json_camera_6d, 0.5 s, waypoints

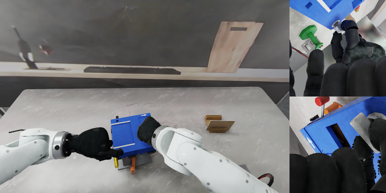R 24 176 626, 1 71 71, 51 61 -61, 7, tips 10 -138 179, 15 -147 177, 2 -129 114, 45 -151 89, 21 -128 75. L -107 201 554, 49 60 64, 84 -51 -16, 29, tips -25 141 205, -24 170 193, -16 130 115, -2 131 104, 11 127 98. Camera 711, 1 -72 -70
{"right": {"position": [0.024, 0.176, 0.626], "rotation": [0.860, -0.363, 0.357, 0.510, 0.605, -0.612], "gripper": 0.007, "thumb": [0.010, -0.138, 0.179], "index": [0.015, -0.147, 0.177], "middle": [0.002, -0.129, 0.114], "ring": [0.045, -0.151, 0.089], "little": [0.021, -0.128, 0.075]}, "left": {"position": [-0.107, 0.201, 0.554], "rotation": [-0.227, -0.615, 0.755, 0.843, -0.512, -0.163], "gripper": 0.029, "thumb": [-0.025, 0.141, 0.205], "index": [-0.024, 0.170, 0.193], "middle": [-0.016, 0.130, 0.115], "ring": [-0.002, 0.131, 0.104], "little": [0.011, 0.127, 0.098]}}

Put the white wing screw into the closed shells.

{"right": {"position": [0.022, 0.176, 0.630], "rotation": [0.988, -0.113, 0.110, 0.158, 0.690, -0.706], "gripper": 0.000, "thumb": [0.009, -0.139, 0.179], "index": [0.015, -0.148, 0.178], "middle": [0.002, -0.129, 0.114], "ring": [0.045, -0.151, 0.089], "little": [0.021, -0.128, 0.075]}, "left": {"position": [-0.107, 0.201, 0.554], "rotation": [-0.228, -0.615, 0.755, 0.844, -0.512, -0.162], "gripper": 0.032, "thumb": [-0.024, 0.141, 0.205], "index": [-0.024, 0.170, 0.193], "middle": [-0.016, 0.130, 0.115], "ring": [-0.002, 0.131, 0.104], "little": [0.011, 0.127, 0.097]}}
